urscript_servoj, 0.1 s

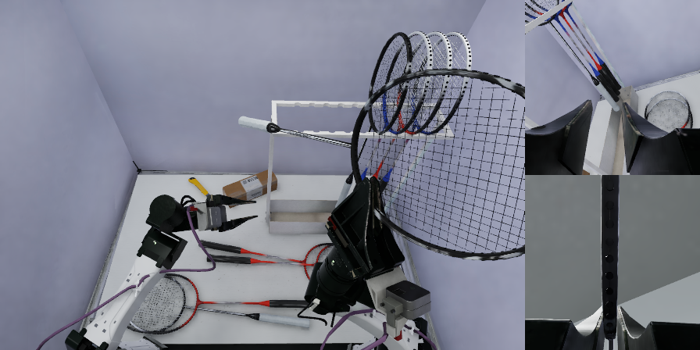R joints 68 88 117 68 11 -47, 121 -153 793, 11 -20 97, 37 -90 -23, 9. L joints -27 78 84 11 58 16, 277 18 486, 9 -98 19, -85 -17 -50, 31. Camera -124 -2 1129, 62 0 -78, 2 -100 2
servoj([1.1953, 1.5313, 2.0345, 1.1902, 0.1976, -0.8135]) # right
rq_move(232) # right
servoj([-0.4714, 1.3536, 1.4642, 0.1898, 1.0114, 0.2760]) # left
rq_move(173) # left

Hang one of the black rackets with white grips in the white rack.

servoj([1.1696, 1.6143, 2.2430, 1.0755, 0.1141, -0.8840]) # right
rq_move(255) # right
servoj([-0.4661, 1.3151, 1.3485, 0.0941, 0.9834, 0.3575]) # left
rq_move(175) # left
